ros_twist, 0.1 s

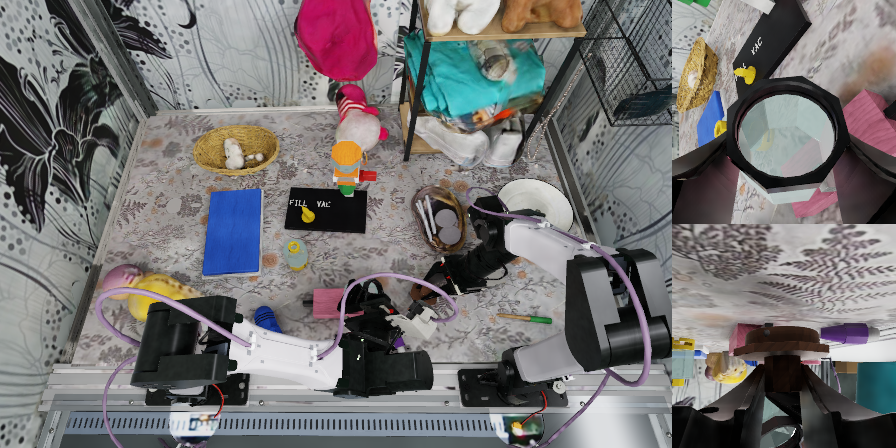R 181 -156 53, -15 53 -84, -95 -30 -2, 22. L 159 -22 106, 96 -16 -24, -29 -55 -78, 56. Camera -117 6 852, 50 3 -86, 1 -100 -3

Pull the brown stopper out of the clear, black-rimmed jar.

right_twist: {linear: {x: -0.004, y: -0.004, z: -0.033}, angular: {x: 0.00, y: 0.00, z: 0.00}}
right_gripper: {position: 0.000}
left_twist: {linear: {x: 0.000, y: 0.000, z: 0.000}, angular: {x: 0.00, y: 0.00, z: 0.00}}
left_gripper: {position: 0.015}
